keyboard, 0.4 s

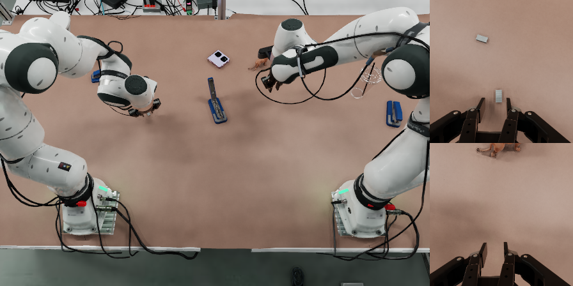R 251 1047 742, 0 100 -1, 95 0 31, 32. L -312 1104 656, -12 96 26, 90 0 43, 39. Camera 1137, -1 91 42, 100 1 0

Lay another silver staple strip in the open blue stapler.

L> f6 x1
